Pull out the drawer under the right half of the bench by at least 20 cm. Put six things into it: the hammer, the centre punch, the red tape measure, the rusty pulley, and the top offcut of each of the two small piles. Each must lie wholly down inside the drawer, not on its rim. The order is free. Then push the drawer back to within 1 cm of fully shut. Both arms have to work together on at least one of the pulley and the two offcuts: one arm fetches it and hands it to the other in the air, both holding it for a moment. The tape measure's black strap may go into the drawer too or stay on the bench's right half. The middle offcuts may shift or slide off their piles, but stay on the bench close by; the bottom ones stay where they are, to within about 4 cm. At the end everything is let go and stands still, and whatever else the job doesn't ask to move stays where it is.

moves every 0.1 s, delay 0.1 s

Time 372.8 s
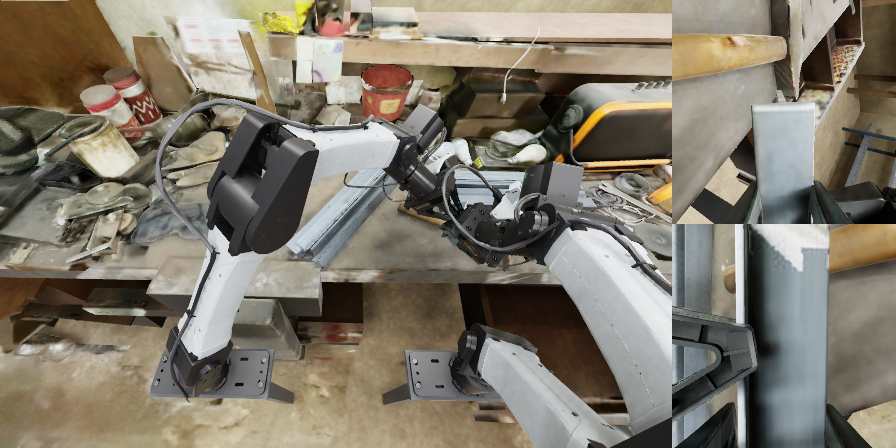C554 R558615331472578556569557455042 L564611339576558472551419470025

hold
R500499501500500500467
R500499501500500500467
R498497501501499501475
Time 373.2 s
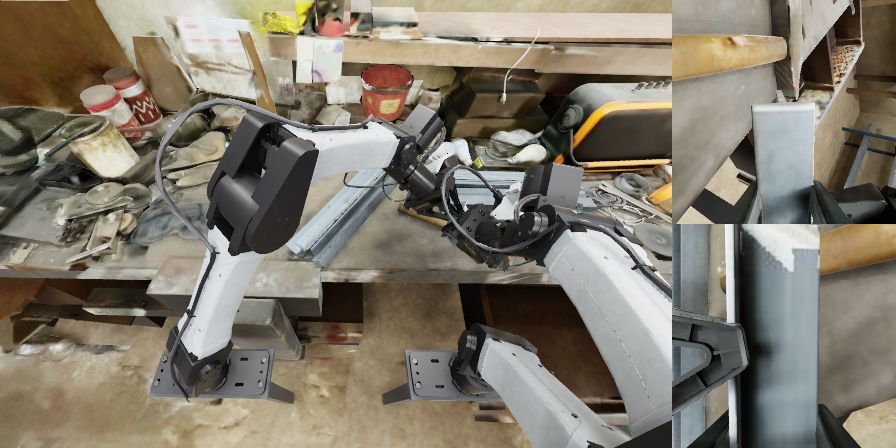C554 R559615331473578556569556455035 L564611339577558472551419470025

R498497501501499501475
R498497501501499501475
R498497501
R498497501
R498497501
R498498501
R498498501
R498498501
R498498501
R498498501
R498498501
R498498501
R498498501
R498498501
R498498501
R499498501 L500500500500499500522
R499498501 L500500500500499500522
R499498501 L500500500500499500519
R504501501
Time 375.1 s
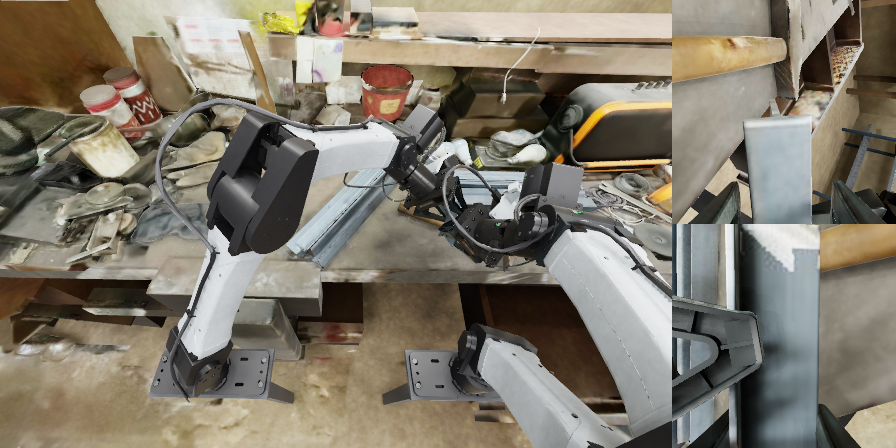C554 R557614331469576557568560458035 L564611339577558472550419470045

R507502500499502496490
R507502500499502496490
R508502500499503496490 L492493503
R507502500499502497490 L485487505
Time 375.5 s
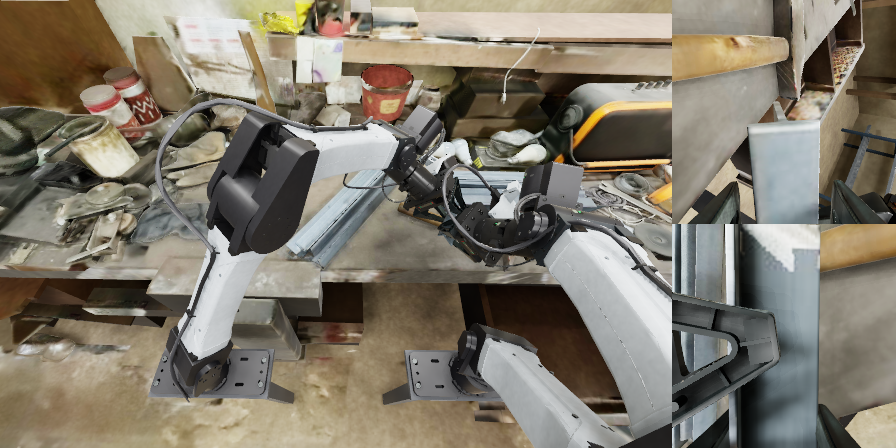C554 R557614331470577557569559458035 L564611339577558472551419471045

R505502500499502498490 L471477509501501500500
R503502500 L458467513502502500500
R510501497498499497490 L442464512510509502500
R518500495497498495490 L431467512518516506500
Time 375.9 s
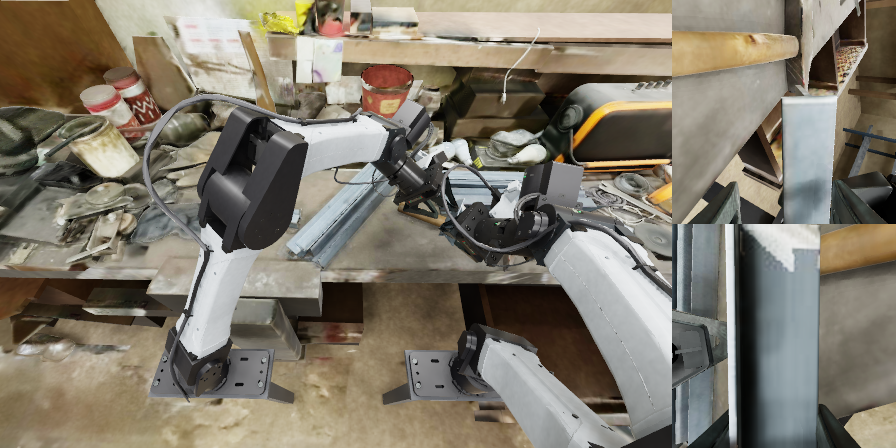C554 R558614331472577557570557457035 L554608344575560473553421470046

R532500489495495492490 L432476505526523509500
R539502483493491490490 L435485497530528512500
R547507472490486488490 L436494492532531515500
R550510464489482487490 L437495493533532515500
